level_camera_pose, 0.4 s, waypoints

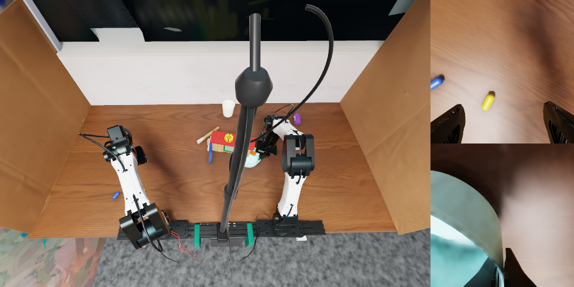R 238 944 526, -23 95 -19, 96 19 -22, 4. L -334 779 419, -19 92 35, 88 0 47, 56. Camera 995, 1 84 55, 100 -1 0
R559736381477595481596519478004 L416695355481592535588500547056

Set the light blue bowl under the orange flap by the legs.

R559738381477595478596518479000 L416695355482592536588500547057
